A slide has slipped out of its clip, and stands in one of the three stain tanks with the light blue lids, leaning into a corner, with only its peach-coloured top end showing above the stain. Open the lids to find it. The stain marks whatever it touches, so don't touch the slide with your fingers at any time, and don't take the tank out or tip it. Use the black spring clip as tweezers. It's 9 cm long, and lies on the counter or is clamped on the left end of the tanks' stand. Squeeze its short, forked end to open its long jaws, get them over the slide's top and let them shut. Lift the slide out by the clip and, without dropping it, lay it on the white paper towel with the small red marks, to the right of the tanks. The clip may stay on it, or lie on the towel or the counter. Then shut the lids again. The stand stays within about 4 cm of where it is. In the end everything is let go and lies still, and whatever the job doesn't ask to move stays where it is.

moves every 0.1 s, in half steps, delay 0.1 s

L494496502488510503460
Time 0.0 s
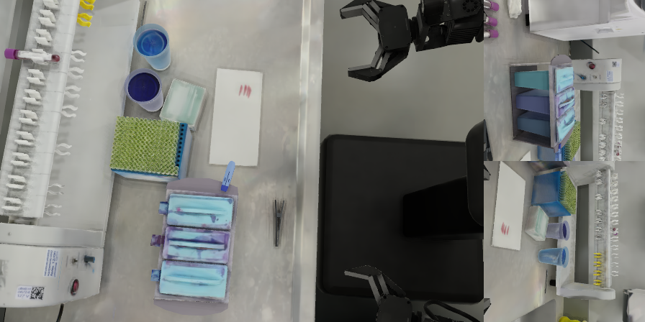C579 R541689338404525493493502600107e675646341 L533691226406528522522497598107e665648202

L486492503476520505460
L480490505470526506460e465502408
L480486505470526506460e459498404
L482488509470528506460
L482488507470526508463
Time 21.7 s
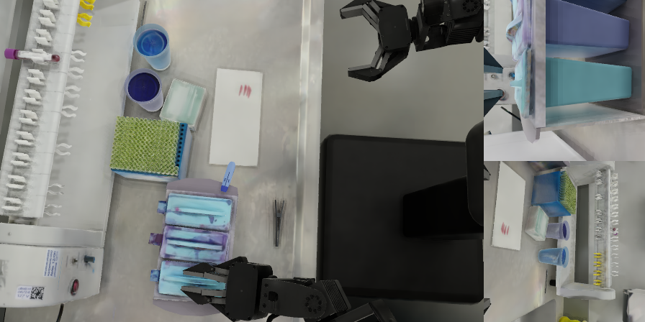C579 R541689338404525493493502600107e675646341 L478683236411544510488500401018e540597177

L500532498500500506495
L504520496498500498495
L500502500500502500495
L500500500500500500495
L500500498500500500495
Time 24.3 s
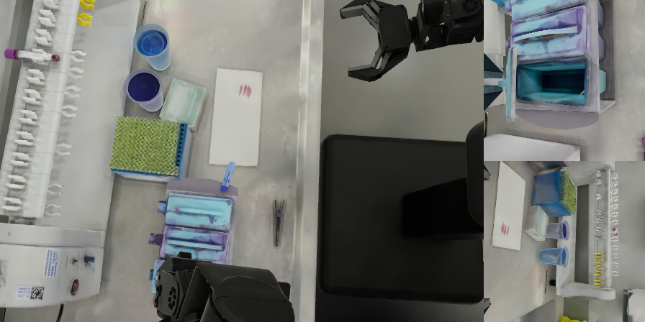C579 R541689338404525493493502600107e675646341 L470679237462592505487500401008e541576193

L482496503497500478500
L484498503497500476500
L484500505497500478500
L488502503497500488500
L494504504
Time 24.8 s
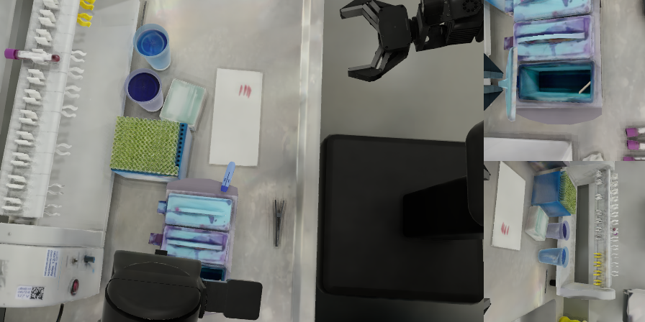C579 R541689338404525493493502600107e675646341 L467678237481598502487500401008e534581204

Le496508496
Le498508492
hold
hold
hold
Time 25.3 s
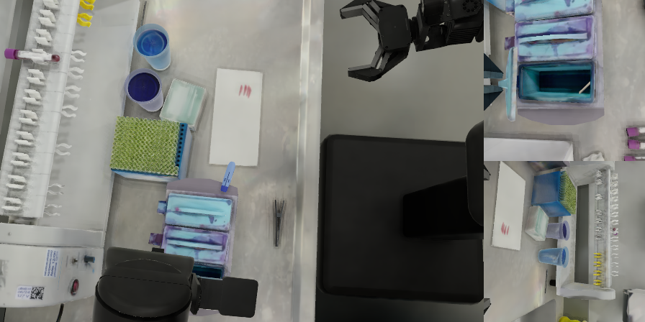C579 R541689338404525493493502600107e675646341 L466678238482598502487499401008e533583205

L482498503502500498500
L462492504502498498500
L448494507
L448500507
L470504506500500500514e483544517
L490504503500500500513e492526496
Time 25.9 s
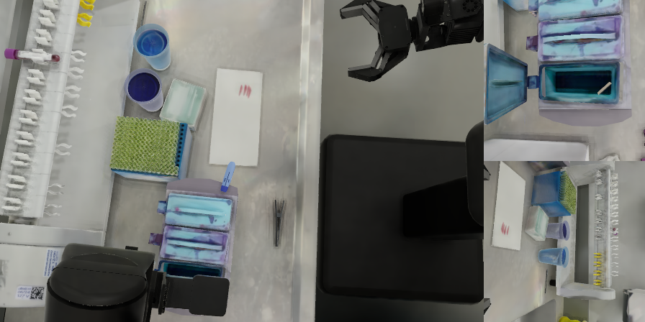C579 R541689338404525493493502600107e675646341 L457677239483599502488500401009e529589212

L502454502504500500509
L502404498
L508382496500502504500
L522390495498506504500
L546440492498514502500
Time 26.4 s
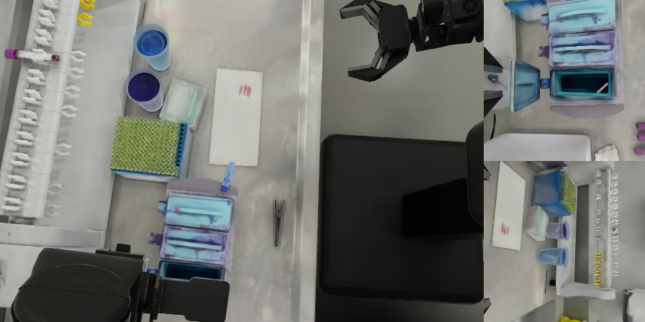C579 R541689338404525493493502600107e675646341 L460661239484599503486501401019e531586210

L561480489496520502500e535458432
L575502490496522498500e536470426
L546498498502514500500
L544498496500514500500
L558502493498520500500
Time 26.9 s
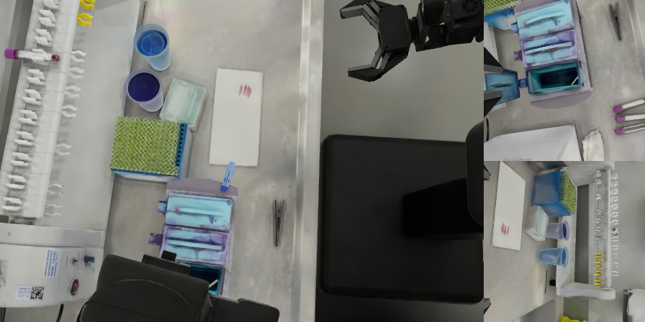C579 R541689338404525493493502600107e675646341 L473658237485599502472498404019e538577198

L572502494498522500500
L546498496500514502500
L544500498498516502500
L558508499496522500500
L568510499496524500500
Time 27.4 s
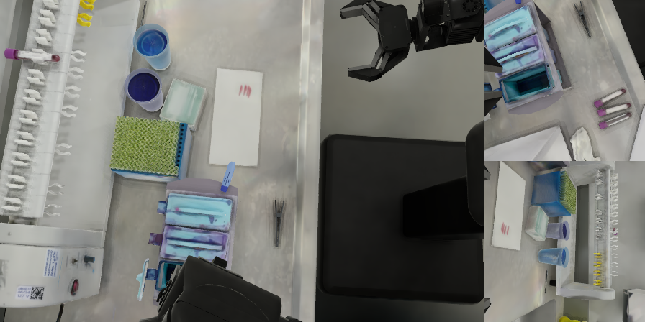C579 R541689338404525493493502600107e675646341 L488661235486599502456496410019e544575189

L564516507496528500517
L561524517494530498517
L549520518496524496511
L545526522494526496500
L545534530494530496500
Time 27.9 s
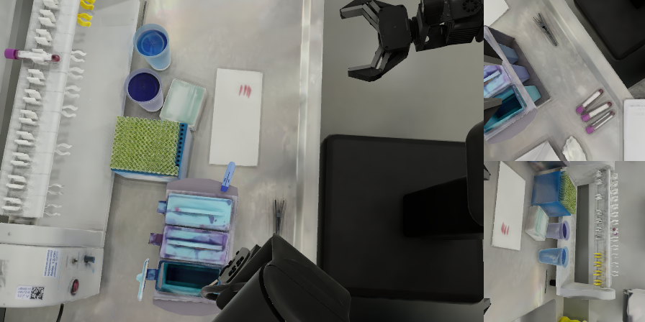C579 R541689338404525493493502600107e675646341 L503666238488599500437493423035e545575186

L537528528494524496500
L537530528494524496500
L540536532492532498500
L535530526494524496500
L531532528494524496500
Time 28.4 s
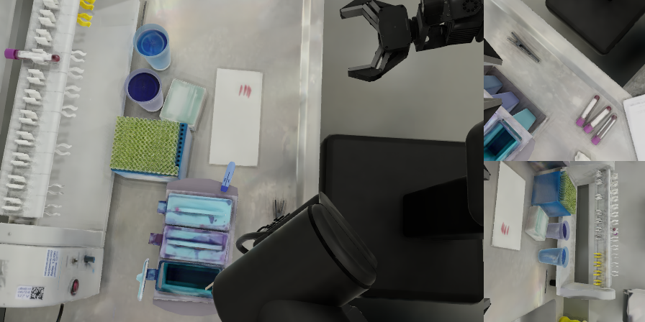C579 R541689338404525493493502600107e675646341 L512674244492600497420492441035e541578191

L532542534492532496500
L529532525494524496500
L521538523494524494500
L519550529492532494500
L520564535490536492500
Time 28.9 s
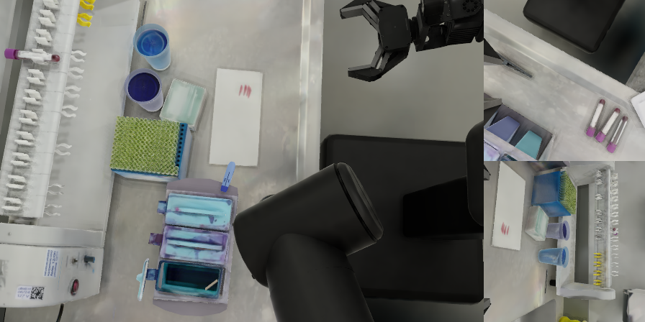C579 R541689338404525493493502600107e675646341 L518684250495600492408492461035e535582200

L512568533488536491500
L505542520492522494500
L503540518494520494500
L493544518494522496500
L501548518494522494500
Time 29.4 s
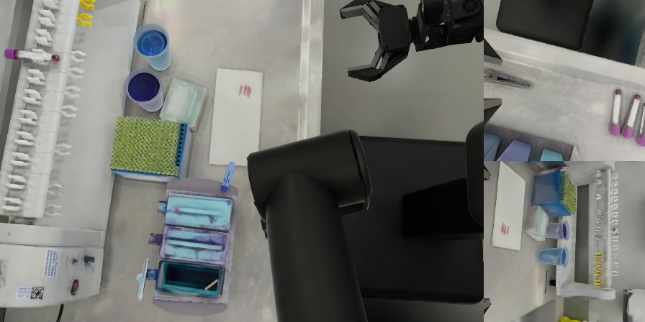C579 R541689338404525493493502600107e675646341 L519697256497599485401495486035e528592212

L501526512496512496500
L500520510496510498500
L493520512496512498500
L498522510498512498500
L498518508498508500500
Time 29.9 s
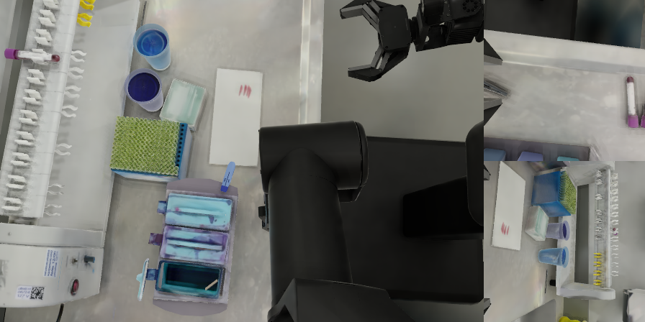C579 R541689338404525493493502600107e675646341 L519704258499598481400499498035e526598219

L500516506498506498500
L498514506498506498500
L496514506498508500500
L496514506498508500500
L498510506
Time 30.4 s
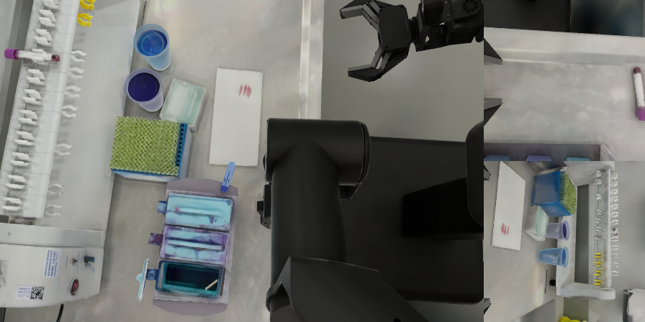C579 R541689338404525493493502600107e675646341 L519708259499598479400500505035e525601222

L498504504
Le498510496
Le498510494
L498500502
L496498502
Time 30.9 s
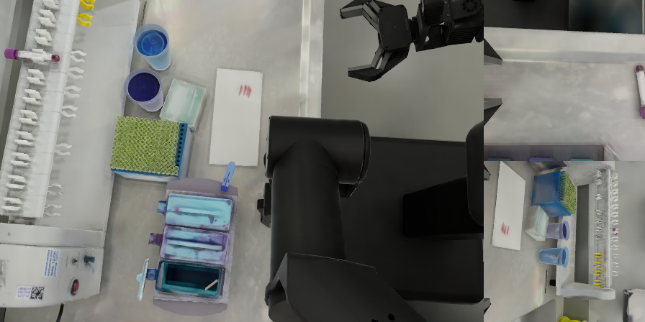C579 R541689338404525493493502600107e675646341 L519709260499598479400501506035e525603222

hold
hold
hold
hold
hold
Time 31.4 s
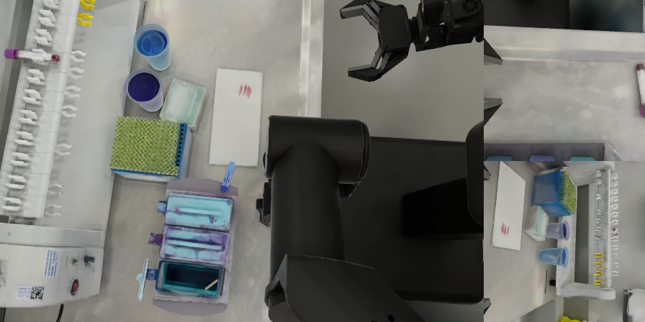C579 R541689338404525493493502600107e675646341 L518709260499598479400500506035e525603223

L501506514502516498500
L500510530504532498500
L508512538506538496500
L506510536506538496500
L504510532506538498500e500506504
L502510532506538498500e498510502
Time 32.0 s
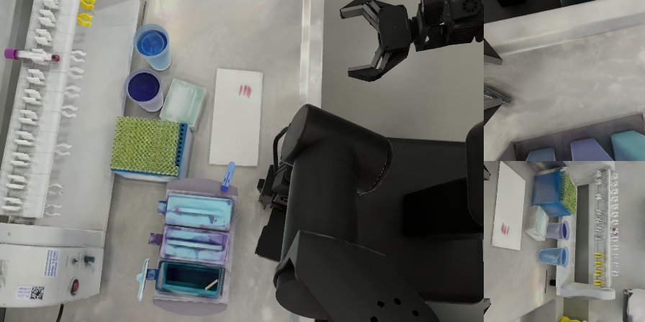C579 R541689338404525493493502600107e675646341 L518711268495599485406501534035e525602225

L510514537506536494500
L506514534504536496500
L503522518504538498500
L502534504506538498500e495520480
L502532492502520498495e493536474
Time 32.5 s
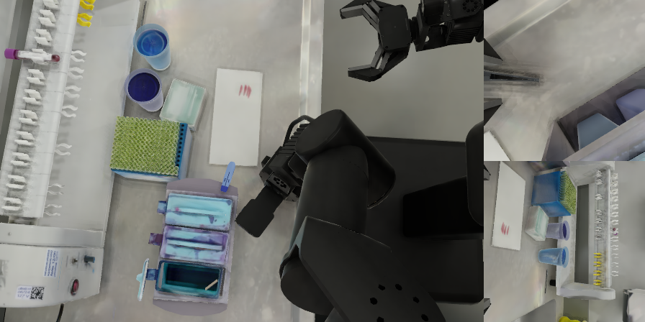C579 R541689338404525493493502600107e675646341 L517715277493600493423499564035e525602226

L510530493500502496495
L508516498500500498474
L502506500500500500477
L500502500500500500485
hold
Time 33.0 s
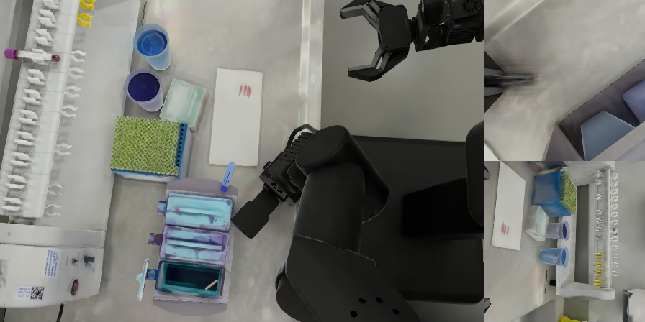C579 R541689338404525493493502600107e675646341 L518720276494600494426500568012e525607223

hold
hold
L502484494504496498505
L505464488510492497500
L501460480520486495500e505498406
L497470472526482493500e512510384
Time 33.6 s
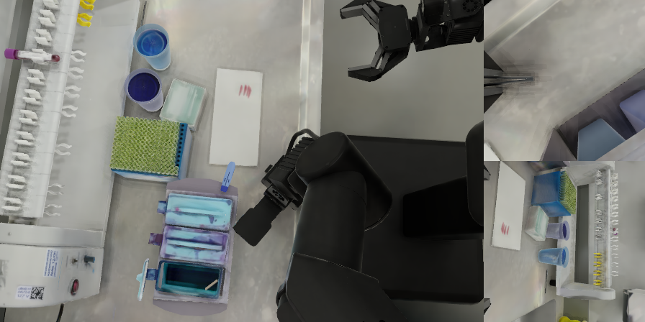C579 R541689338404525493493502600107e675646341 L519716274496600499424498565012e525606217

L504480464529478489500
L506478466528478491500
L504476466528476491500
L504476466528478491500
L502478466526478491500
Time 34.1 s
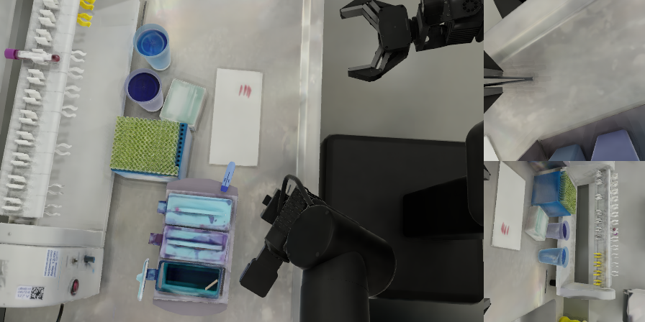C579 R541689338404525493493502600107e675646341 L520710267501597524413490548012e531608190

L502478464526478491500
L501486478515452483500
L499496490503426472500
L498496504500420470500
L496498504500420468500
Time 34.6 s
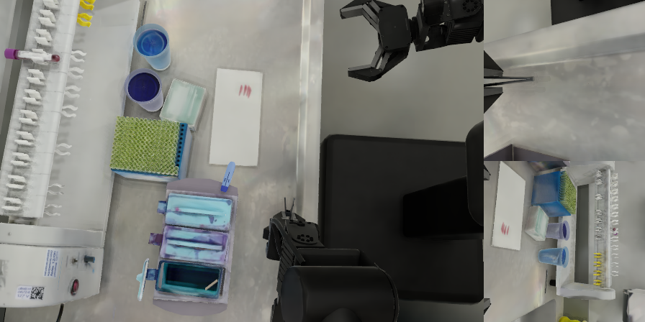C579 R541689338404525493493502600107e675646341 L521708261502593537400501504012e539612176

L496498504500422468500e496516506
L494500502498420468500e500510500
L492500498496420470500
L492502498498420470500
L496502498500420468500
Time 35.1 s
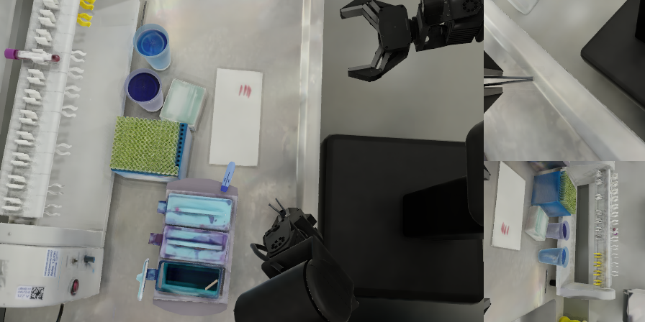C579 R541689338404525493493502600107e675646341 L521707262502593537428527436012e539618175

L498504496498420468500
L500504494498420468500
L504504496498420466500
L504504496498420466500
L504502498498420468500
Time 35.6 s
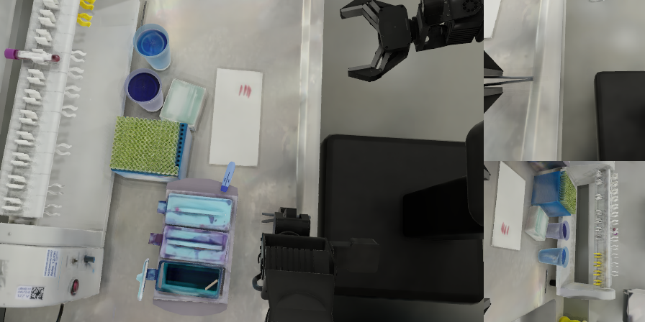C579 R541689338404525493493502600107e675646341 L520707262502593537501537407012e545623169

L506500498500420468500e517506483
L508500500500422468500e510504491
L502498500498424470500
L502496502498422470500
L504496504500422468500
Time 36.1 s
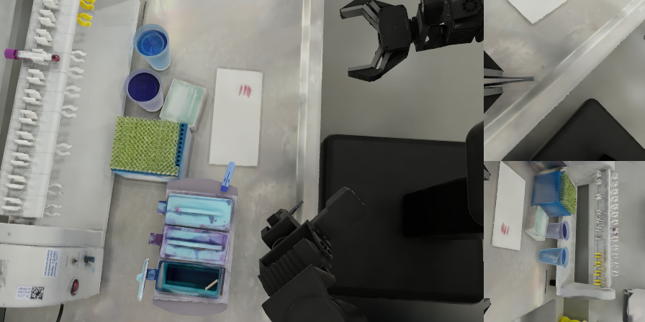C579 R541689338404525493493502600107e675646341 L520708261503593537573523436012e548626167

L506496506500422468500
L498510498489446483500
L494522494478472495500
L496530492474480497500
L493530490474480497500
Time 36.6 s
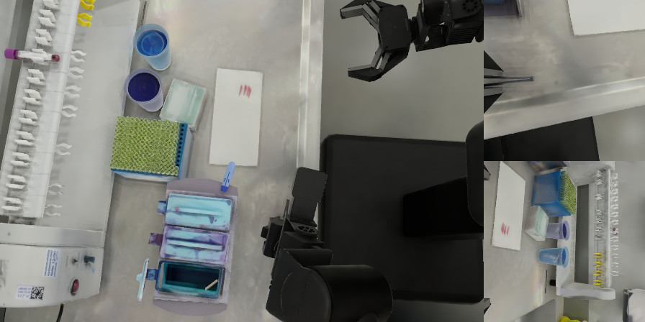C579 R541689338404525493493502600107e675646341 L520711259501596527598504480012e543632173

L494530492474482497500
L494530492474480497500
L498528500486490499500e480508537
L500524506e491494514
L494510500500500502521
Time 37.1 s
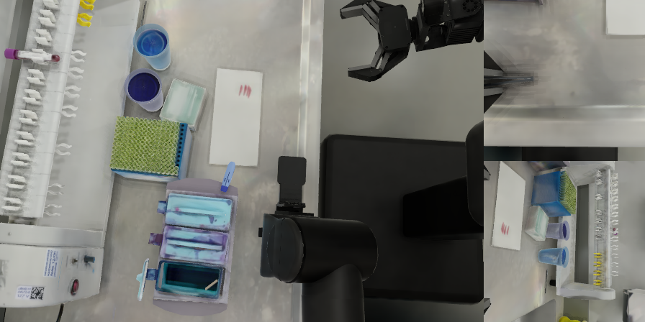C579 R541689338404525493493502600107e675646341 L519719256501600508600499493012e537637185

L496502500500500500521
L500500500500500500515
hold
hold
hold
